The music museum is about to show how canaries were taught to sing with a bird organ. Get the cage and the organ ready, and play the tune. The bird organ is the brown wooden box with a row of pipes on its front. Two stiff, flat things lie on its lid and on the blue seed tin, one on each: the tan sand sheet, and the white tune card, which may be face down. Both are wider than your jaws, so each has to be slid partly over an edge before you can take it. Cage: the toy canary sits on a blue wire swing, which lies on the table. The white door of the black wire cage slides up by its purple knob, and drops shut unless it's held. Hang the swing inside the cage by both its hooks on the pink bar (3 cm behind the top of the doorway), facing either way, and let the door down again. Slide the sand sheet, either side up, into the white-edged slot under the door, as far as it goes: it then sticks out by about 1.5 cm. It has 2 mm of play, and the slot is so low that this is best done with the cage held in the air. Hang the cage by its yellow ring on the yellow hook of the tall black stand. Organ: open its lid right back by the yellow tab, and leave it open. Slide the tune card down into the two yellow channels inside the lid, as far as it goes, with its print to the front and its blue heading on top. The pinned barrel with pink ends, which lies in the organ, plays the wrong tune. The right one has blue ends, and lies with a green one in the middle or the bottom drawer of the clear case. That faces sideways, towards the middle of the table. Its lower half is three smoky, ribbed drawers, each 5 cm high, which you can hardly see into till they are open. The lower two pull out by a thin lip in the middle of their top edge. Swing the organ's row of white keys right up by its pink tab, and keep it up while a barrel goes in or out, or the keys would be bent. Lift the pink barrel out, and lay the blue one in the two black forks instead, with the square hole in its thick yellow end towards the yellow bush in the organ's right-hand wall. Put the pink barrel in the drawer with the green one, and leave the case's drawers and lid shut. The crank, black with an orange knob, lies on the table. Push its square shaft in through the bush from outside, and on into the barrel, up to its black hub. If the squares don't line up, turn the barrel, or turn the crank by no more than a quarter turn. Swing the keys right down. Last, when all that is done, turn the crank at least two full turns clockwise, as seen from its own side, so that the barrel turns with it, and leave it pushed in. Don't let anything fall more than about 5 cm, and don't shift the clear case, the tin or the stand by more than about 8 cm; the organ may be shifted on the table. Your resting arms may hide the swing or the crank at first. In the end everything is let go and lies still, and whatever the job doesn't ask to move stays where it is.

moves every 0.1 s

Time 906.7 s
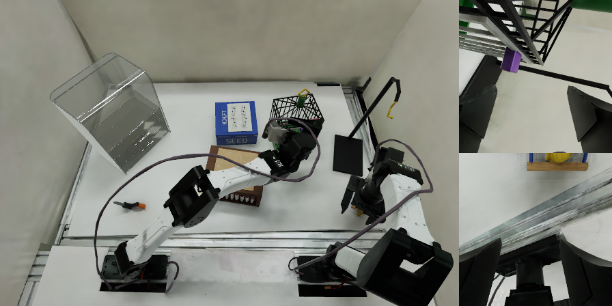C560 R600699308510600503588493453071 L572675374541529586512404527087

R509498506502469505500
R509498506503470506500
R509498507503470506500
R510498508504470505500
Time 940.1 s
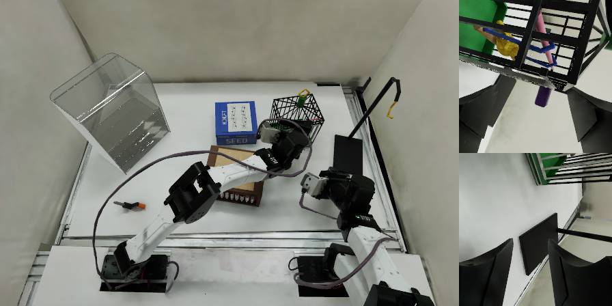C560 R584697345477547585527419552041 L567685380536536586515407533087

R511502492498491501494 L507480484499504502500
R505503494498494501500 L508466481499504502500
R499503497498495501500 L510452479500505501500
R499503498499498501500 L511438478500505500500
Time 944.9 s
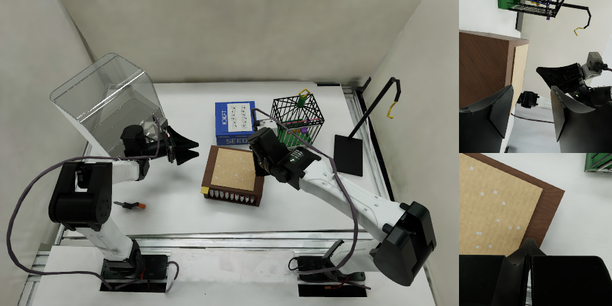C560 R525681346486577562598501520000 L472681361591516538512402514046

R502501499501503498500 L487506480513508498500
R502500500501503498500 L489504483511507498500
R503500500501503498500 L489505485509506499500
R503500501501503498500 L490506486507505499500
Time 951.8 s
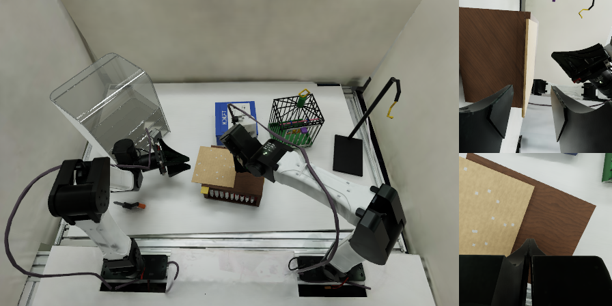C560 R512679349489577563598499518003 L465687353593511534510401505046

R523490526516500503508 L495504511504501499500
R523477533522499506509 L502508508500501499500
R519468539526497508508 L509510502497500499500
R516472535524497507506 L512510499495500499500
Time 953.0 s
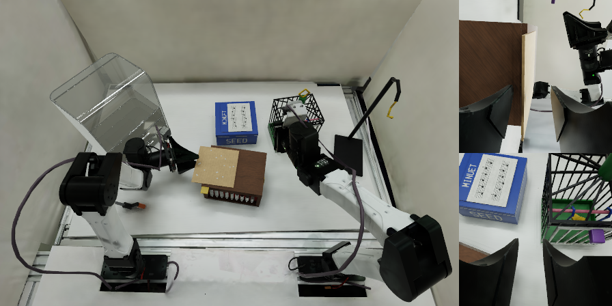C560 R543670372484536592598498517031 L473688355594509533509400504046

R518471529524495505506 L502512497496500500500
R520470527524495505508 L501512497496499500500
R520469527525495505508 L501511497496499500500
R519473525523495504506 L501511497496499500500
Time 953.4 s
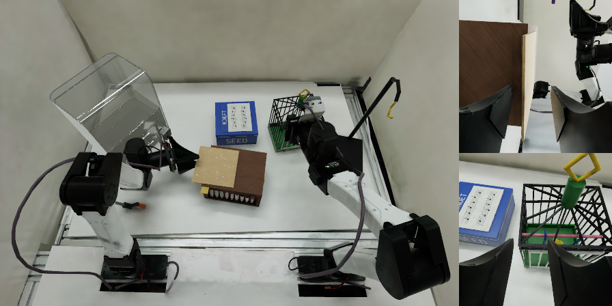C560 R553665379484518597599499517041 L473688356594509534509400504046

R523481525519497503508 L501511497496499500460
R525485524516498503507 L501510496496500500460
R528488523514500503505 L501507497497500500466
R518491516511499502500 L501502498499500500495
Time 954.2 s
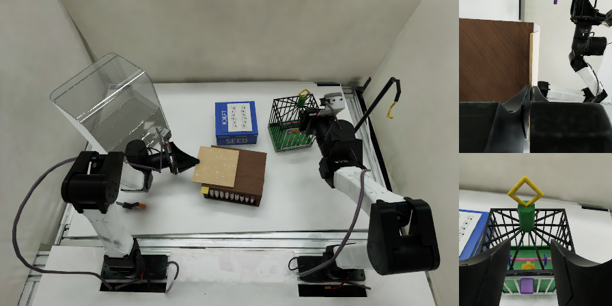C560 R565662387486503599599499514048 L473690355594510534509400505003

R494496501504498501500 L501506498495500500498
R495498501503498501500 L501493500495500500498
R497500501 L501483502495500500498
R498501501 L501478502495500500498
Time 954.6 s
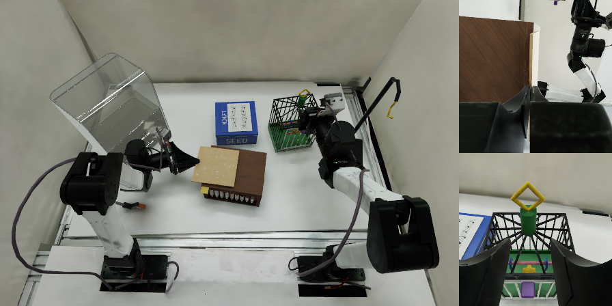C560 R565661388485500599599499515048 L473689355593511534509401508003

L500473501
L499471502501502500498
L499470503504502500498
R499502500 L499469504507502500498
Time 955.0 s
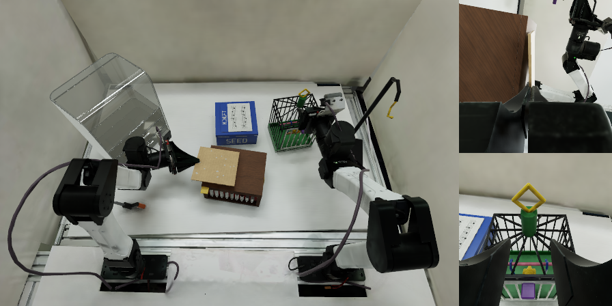C560 R565660388485499599599499515048 L474686354593514533509402516002

R499502500 L498470504509502499498
L498469504511502499498
L498468504512502499498
L498467504511502499498
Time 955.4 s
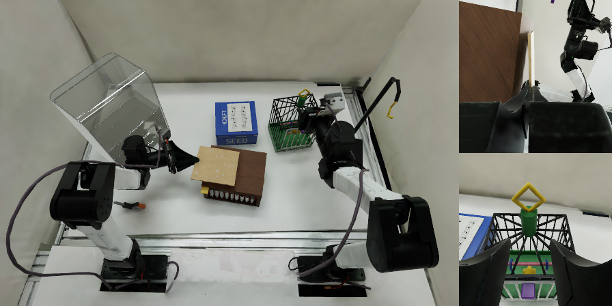C560 R565661388485499599599499515048 L474684353593514533509402516002

L498466504512503499498
L498470504511503499498
L498473505511502499498
L498475504510502499498
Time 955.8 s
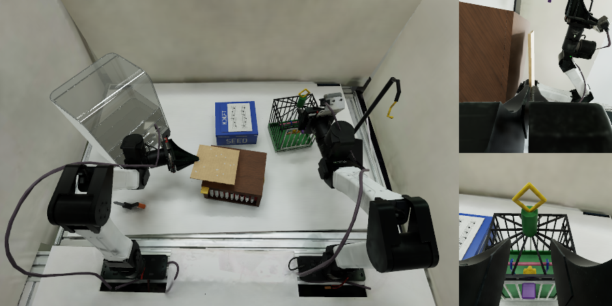C560 R564661388485499599599499515048 L474682353593514533509402515002

L498475504511502499498
L498475504511502499498
L498475504510502499498
L498477504510502499498
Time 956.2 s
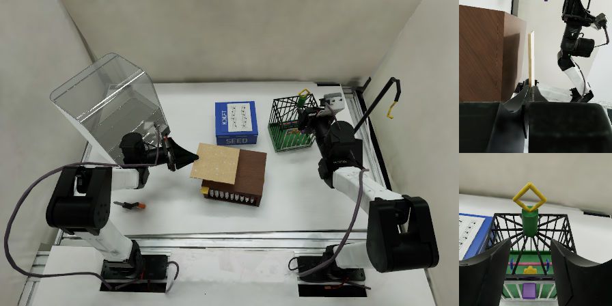C560 R564661388485499599599499515048 L474679354594512533509401511002

L499484503507502500498
L500494501504502500498
hold
L499503500
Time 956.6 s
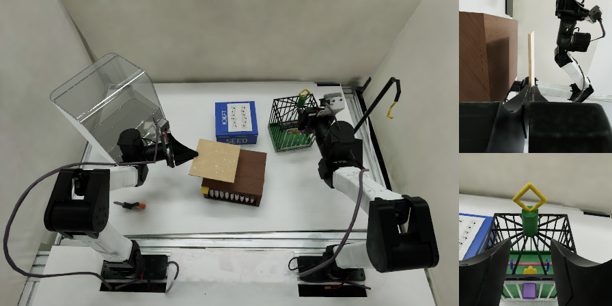C560 R564661388485499599599499515048 L474675354595510531508401506002

L499503501
L499503501
L499503502
L499503502
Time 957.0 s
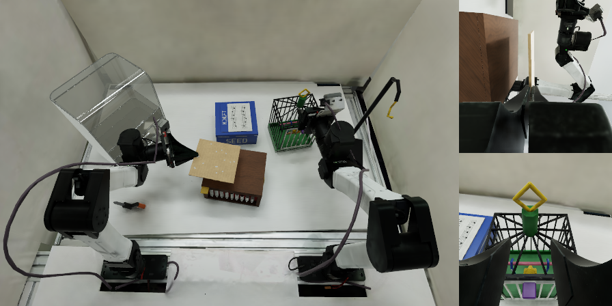C560 R564661388485500599599499515048 L474675354595510531508400505002

L499502501
L499502501
L499502501
L499502501
R496496512501500501500 L500500503
R492492524503501503500 L501498505499498500498
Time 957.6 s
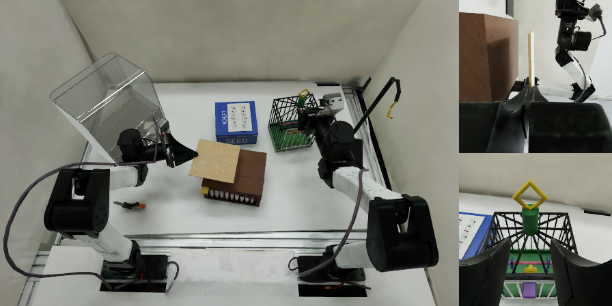C560 R564663389484501599599499516048 L474675354595510531509400505002

R490492533503501503500 L501497504
R491485537506501503500 L501498503
R496478531508502502500 L501499503
R499479526508502502500 L501499503
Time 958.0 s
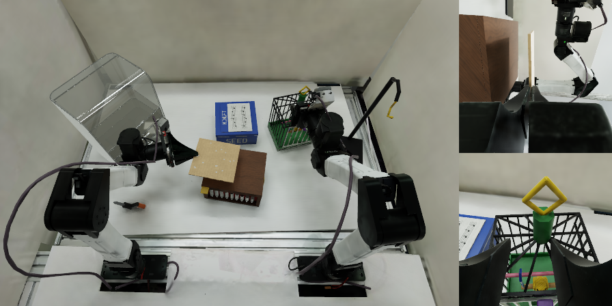C560 R560666397483503598599501517048 L474675354594509531509400504002

R500482522506502501500 L501499503
R499483522506502501500 L501499502
R500484517505502501500 L501499502
R500485512505502501500
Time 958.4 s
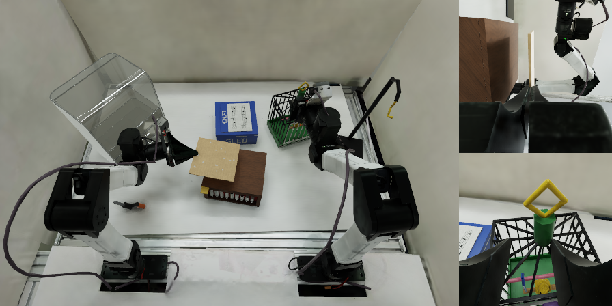C560 R560666402484501599599501516048 L474675355594510533509400505002

R501485507504501501500
R501485506504501501500
R501485506504501501460 L501498499
R501485506504501501460
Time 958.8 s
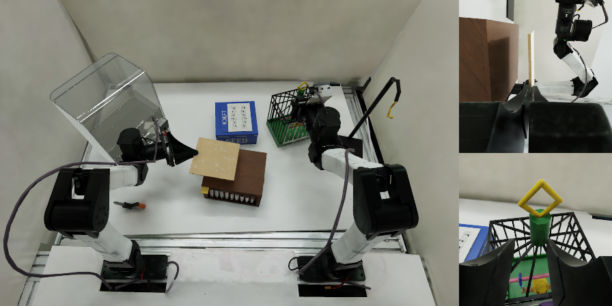C560 R560665403485501599599501515023 L474675355594510533509401506002

R500485505504500501463
R499487503504499500493
R501490502503500500500
R502493501
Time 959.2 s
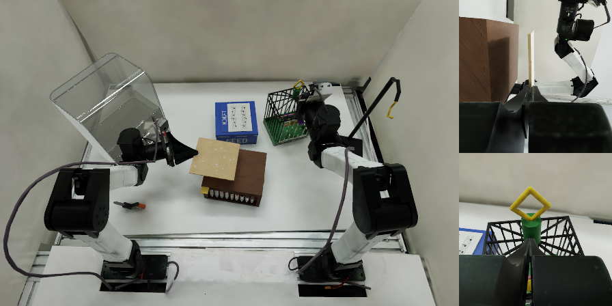C560 R560663404484499599599502516000 L474675355594510533509401507002

R502494500
R502495500
R501496500
R501496500
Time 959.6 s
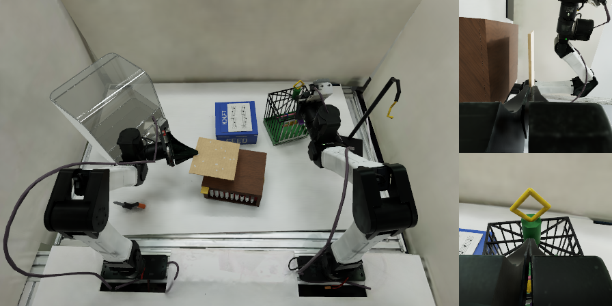C560 R560663404484499599599502516000 L474675355594510533509401506002

R501498500 L499499504501498500498
R501501499499501500500 L499499507501496500498
R501489497 L506496508501488499498
R501478494 L514494508501480498498
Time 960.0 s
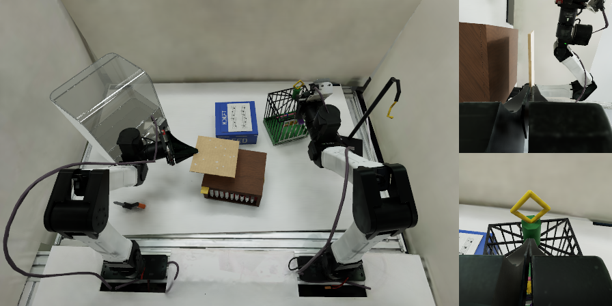C560 R560662404484499599599502516000 L474674357592510538508401507002

R504470494497503499500 L522492504502474498498
R506464493497505499500 L527493501501471498498
R508461493496511498500 L525494504500469498498
R509466493494517496500 L521497508499467499498
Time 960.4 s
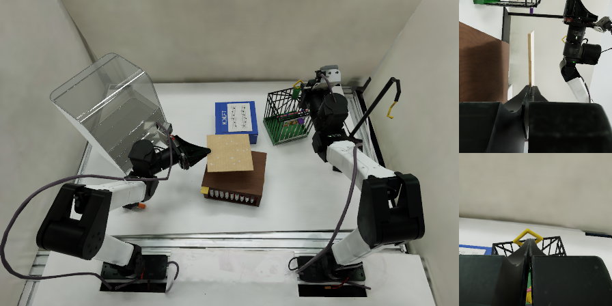C560 R561647404489495599599502511000 L485671354582509556507400507002

R506484494492515496500 L509502510498474499498
R504485493492516496500 L505503510498474499498
R507483493491518496500 L504504510498474500498
R507485493492517497500 L504505506498477500498
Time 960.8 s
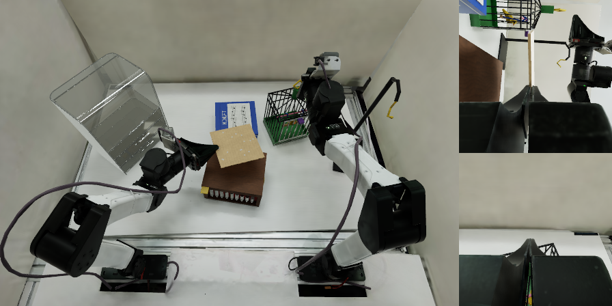C560 R560637404502496600600502498000 L491668355569508572505400507002

R503481495492518496500 L513496503500478499498
R503487497490520496500 L513491506501475498498
R502483498489521495500 L516494507500472499498
R501481499489522495500 L519493505500472499498
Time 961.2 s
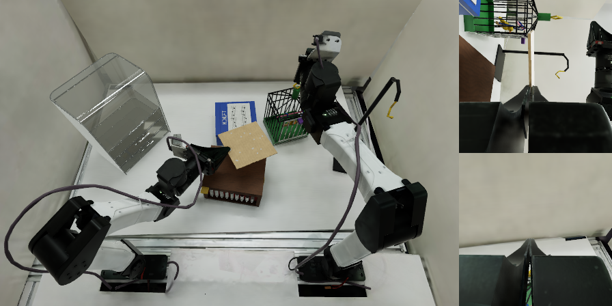C560 R558622404516494598599503484000 L500666353557507582504400506002

R505499498487518494500 L509493510501475499498
R506501497486519494500 L506496511500474500498
R505500496485520493500 L509502510499474501498
R503502497486516493500 L508504508499478501498
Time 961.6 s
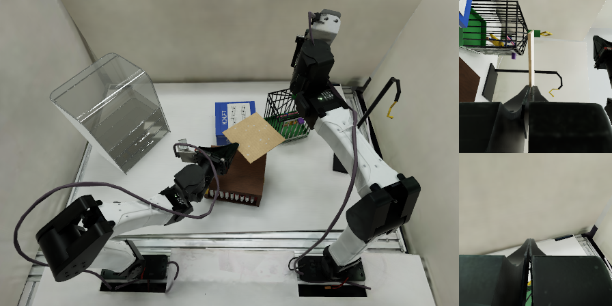C560 R557611405532496595595504468000 L506661353541504591501400504002

R498497498490513495500 L511504504499481501498
R497496499491510496500 L507505505499480501498
R494489503494509497500 L509504505499479501498
R494498502493506496500 L518503500499479502498
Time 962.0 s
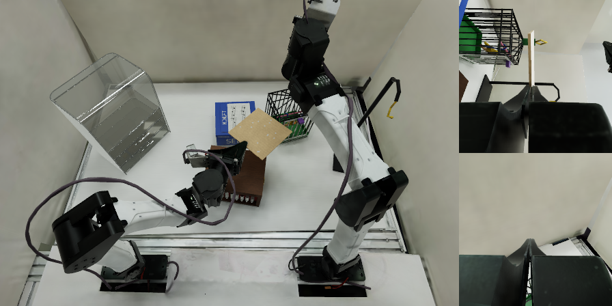C560 R556600406540494592592507461000 L512658352527503596499400503002

R497513500491504495500 L519504499499478502498
R500524499489503494500 L512507501499480503498
R500525500489503494500 L508508502499484503498
R499523501490502495500 L504510502498488503498
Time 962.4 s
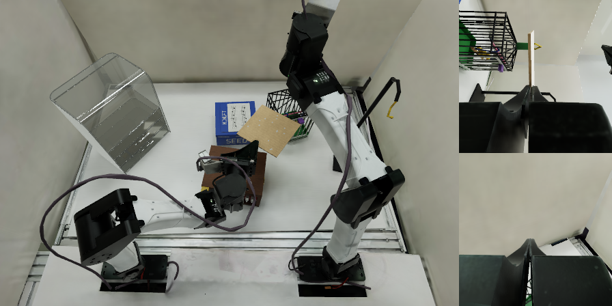C560 R556600405542495591591506458000 L518655351513501599498400502002

R498522501491502495500 L507509501499491503498
R498519501492501495500 L510509499499494503498
R498514500494500496500 L510512498499495504498
R499508500497500498500 L509512498498496504498
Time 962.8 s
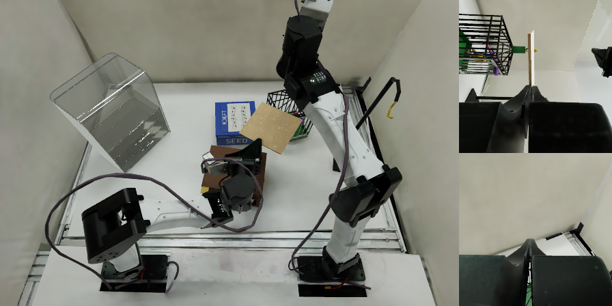C560 R555604405542499591591500458000 L520653351508500600496400501002

R500505500 L509512499498497504498
R500503500 L510512499498497504498
R500503500 L509514499499497505498
R500502500 L508516499498498505498
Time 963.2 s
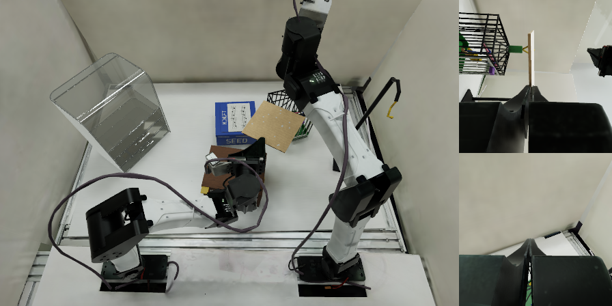C560 R555605405543500590590498457000 L522652351506500600495400500002

L505517499498499505498
R500497499 L504515500499499505498
R500496499 L503515500499499505498
R500495499 L503514500499499504498
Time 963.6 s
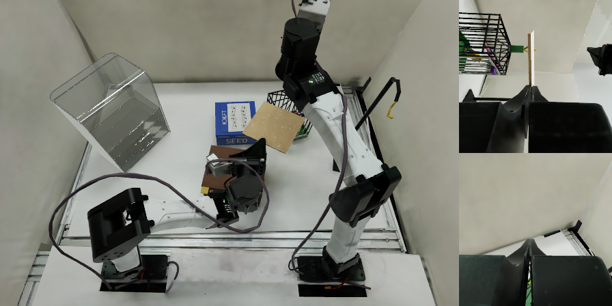C560 R555606406543501590590498457000 L523653351505500600496400501002

R500494499 L503515500499499504498
R500494499 L503513500499499504498
R500495499 L502508499499500503498
R500495499 L501502499
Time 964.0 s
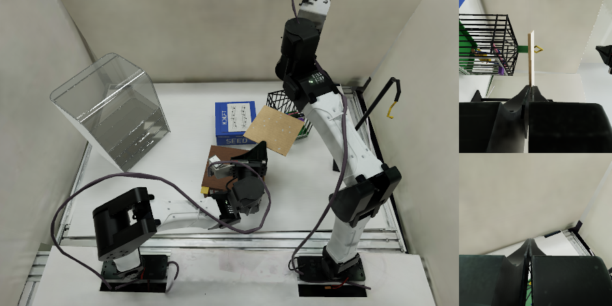C560 R555606406543501590590498457000 L523656350505502600499400502002

R500496499
R501497499
R501497499
R501497499
R501497499
R501497499
R501497499
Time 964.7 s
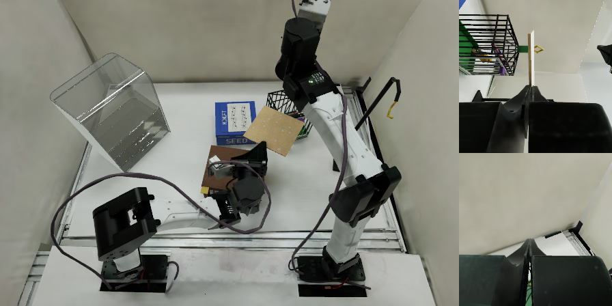C560 R555606406543500590590498457000 L523657350505502600500400502002

R500497499
R500497499
R500497499 L500498500
R501497499 L500498500
R500498499 L500497500
R501498499 L500497500
L500498500
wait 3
R502506497502493500514 L485497497
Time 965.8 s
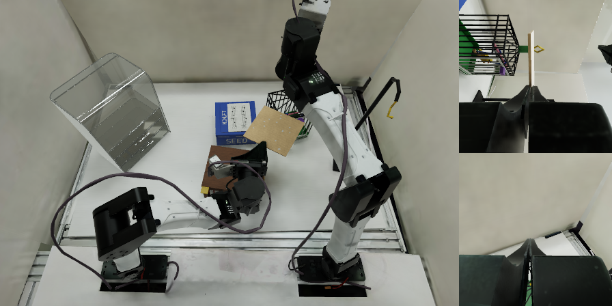C560 R555606406543500591591499457000 L524656350505502600500400502002

R503514495505486501509 L470496494501501498498
R503517494505485501509 L466497494
R502522497507480501505 L462504493500500500498
R498527502509477501507 L464509494
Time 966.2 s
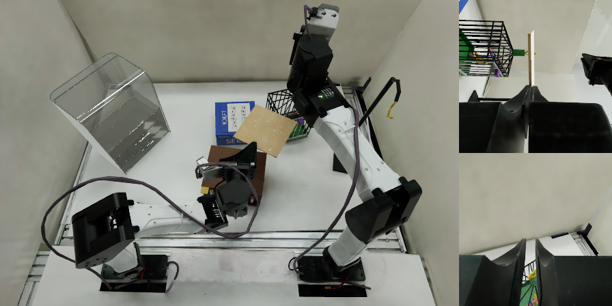C560 R556610401530497595596501470013 L515653347505501600497400501002

R496544503506475499514 L472515497499499503498
R495548503505475499509 L481514500499499503498
R493543502505476499506 L492510502
R494541499506476499509 L495512503
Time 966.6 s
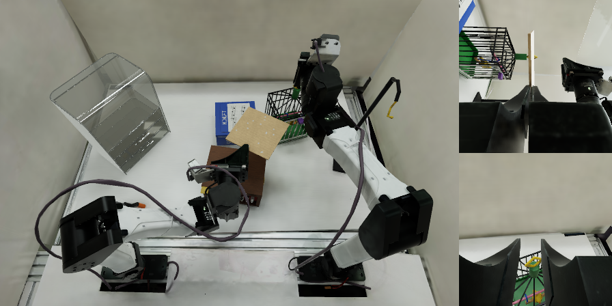C560 R557627401509497600600500491025 L510653346505501600497400501002

R496539497506477499508 L495512503
R497536496506478499506 L495512503
R497537497504480498509 L495511503
R496540497503481498508 L497508502
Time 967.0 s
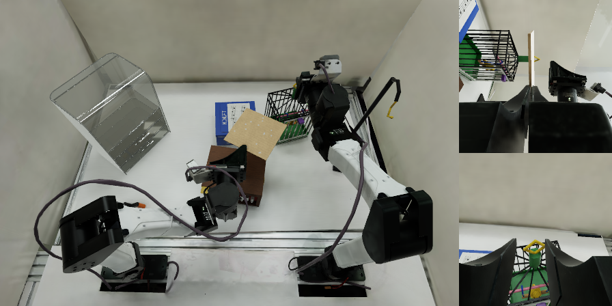C560 R558639399491496600600499509037 L509655347504501600499400502002

R497543497502482498506 L499505501
R498538498501485498500 L501502500
R502537500500489499508 L501502500
R504537502498492499508 L501502500
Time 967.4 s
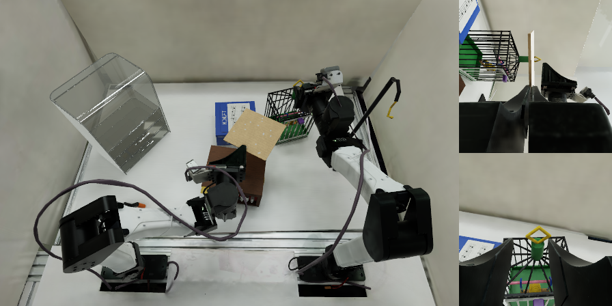C560 R558645398479493597598498521044 L509655347504501600499400502002

R506541502496494499507 L501502500
R507542502495496499500 L501502500
R507539502495497499500 L501502500
R506535502495497499500 L500502500
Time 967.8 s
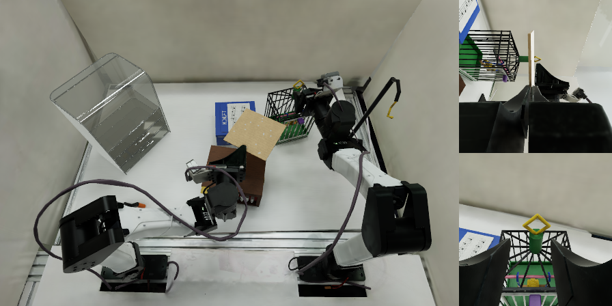C560 R560651398475495597597498525048 L509656347504502600499400502002

R507533502495498499500
R507533502495499499500
R507535501495499499500
R507536501495499499500
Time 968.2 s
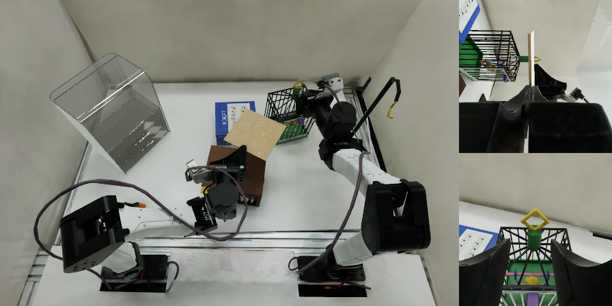C560 R560653398473496596596498527048 L509656347504502600499400502002

R507534501495499499500
R507530501495500499500
R505527501496500499500
R504526501496500500500
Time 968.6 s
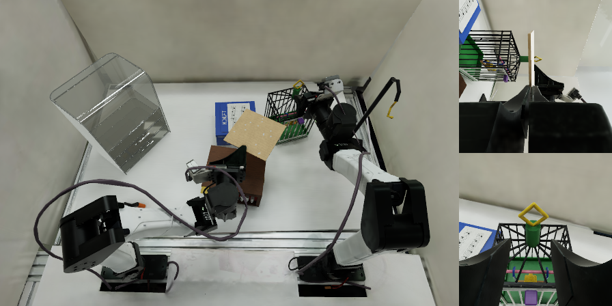C560 R561654398473496596596498527048 L509656347504502600499400502002

R505526501496500500500
R505526501495500499500
R504524501495500499500
R502515500
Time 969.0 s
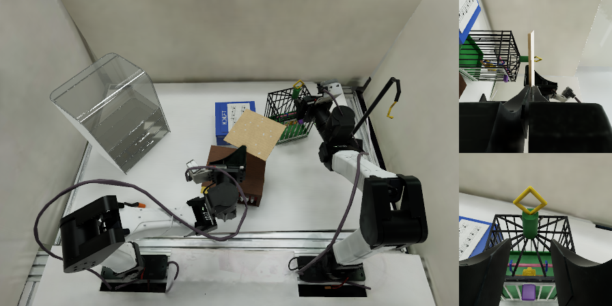C560 R562660398473500596596499527048 L509656347504502600499400502002

R500505499
hold
R501497500
R501497500
R501497500
R500497500
R500498500
R500498500
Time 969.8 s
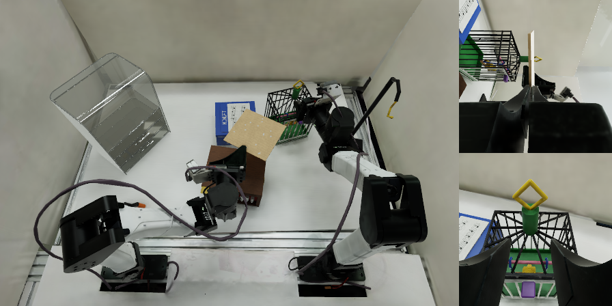C560 R562661398473501596596498527048 L509656347504502600499400502002

R500498500
R500498500
R500498500
R495493512502501502500
R490489522503502504500
R490489523503502504500
R490490526503503504500
R488493524502502504500
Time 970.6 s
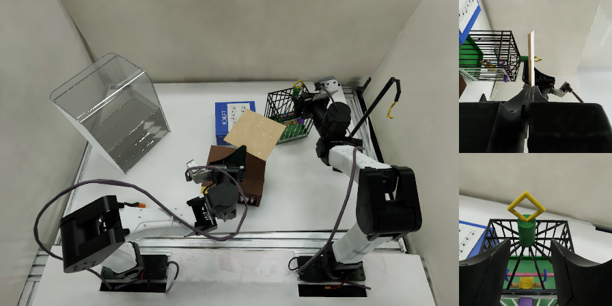C560 R561661404474499597597498526048 L509656347504502600499400502002

R490493520502502504500
R490497519500501503500
R491501515499501503500
R491499514499500503500
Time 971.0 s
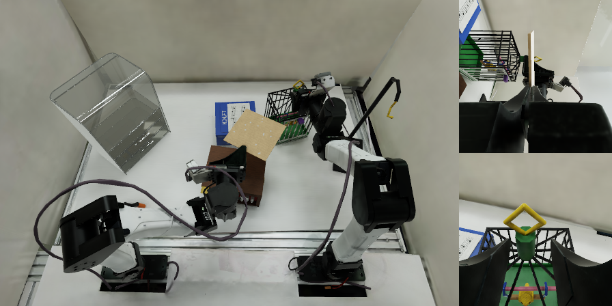C560 R560662408475499597597498525048 L509656347504502600499400502002

R490500513499500503500
R491500512499500503500
R490498513
R491498511
